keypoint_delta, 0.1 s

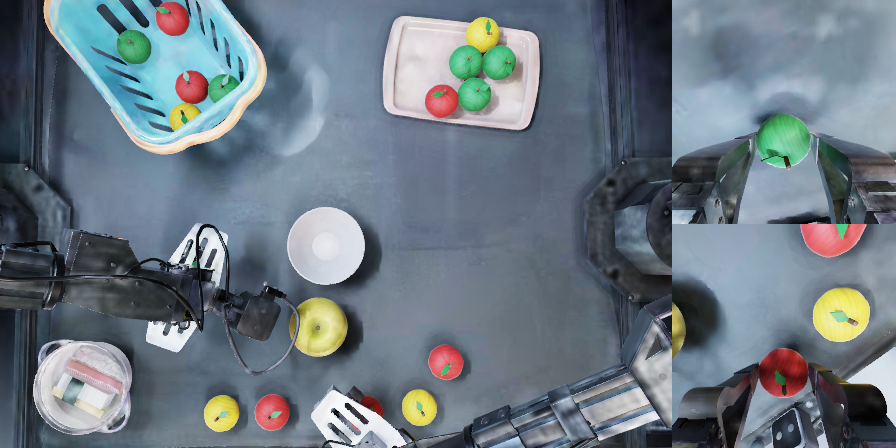R 44 684 -214, -1 100 -1, 74 0 -67, 46. L -195 692 -31, -15 99 2, -37 -4 -93, 43. Camera 719, 0 100 7, 100 0 0

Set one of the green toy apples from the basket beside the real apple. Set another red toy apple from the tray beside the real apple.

R499508500490500513515500491 L500504500492498482505500518
